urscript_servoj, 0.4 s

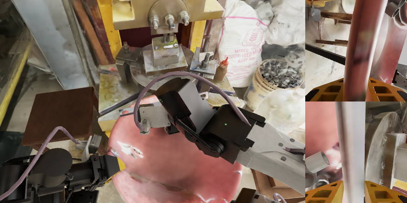R joints 52 66 55 -32 22 -64, 251 -48 922, 70 31 -64, 63 15 76, 21. L joints -68 17 20 -35 0 -91, 84 78 848, 34 -78 -53, 21 -48 85, 15. Camera -34 -43 1351, 56 8 -82, 7 -100 -4
servoj([0.9157, 1.1599, 0.9615, -0.5658, 0.3865, -1.1193]) # right
rq_move(198) # right
servoj([-1.1810, 0.2941, 0.3440, -0.6084, -0.0078, -1.5852]) # left
rq_move(216) # left

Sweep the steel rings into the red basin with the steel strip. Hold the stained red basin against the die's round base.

servoj([0.6365, 1.0756, 1.0385, -0.7530, 0.1149, -1.2248]) # right
rq_move(255) # right
rq_move(255) # left
